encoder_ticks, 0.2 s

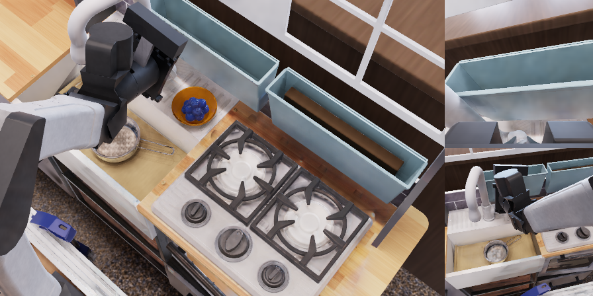R joints 22 98 45 28 13 20, 428 148 71, 90 12 -43, 3 -98 -21, 12. Camera 53 -268 839, 36 28 -89, 62 -79 0
2300,3168,2558,2362,2198,2275,12

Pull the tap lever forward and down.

2335,3156,2453,2511,2266,2282,7
